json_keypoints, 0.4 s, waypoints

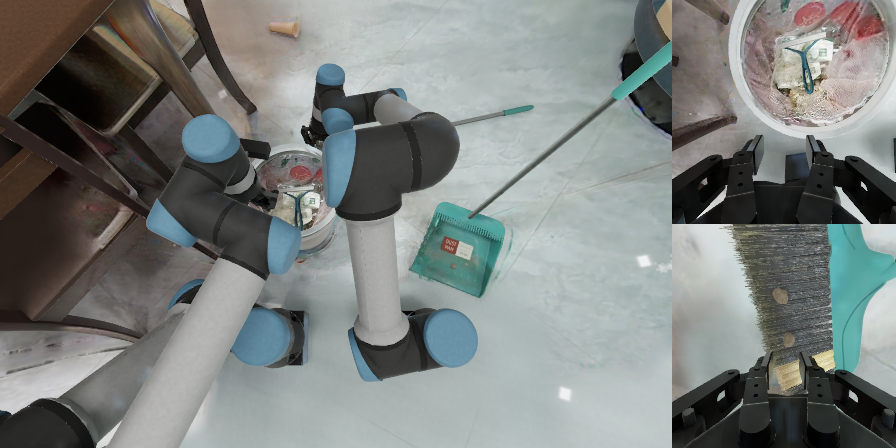R 593 101 98, -23 16 -96, -19 -97 -12, 28. L 284 222 395, 2 -1 -100, -18 -98 0, 42. Camera -5 29 1139, 31 1 -95, 0 -100 -1
{"right": {"points": [620.6, 81.1, 213.8, 598.0, 123.8, 101.3, 589.0, 77.3, 95.6]}, "left": {"points": [281.7, 222.9, 515.2, 278.0, 191.8, 395.3, 289.0, 252.7, 395.1]}}

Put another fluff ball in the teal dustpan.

{"right": {"points": [620.4, 81.5, 179.1, 597.1, 123.8, 66.7, 589.0, 77.3, 61.0]}, "left": {"points": [281.9, 222.7, 514.9, 278.0, 191.9, 395.0, 289.0, 252.6, 394.9]}}
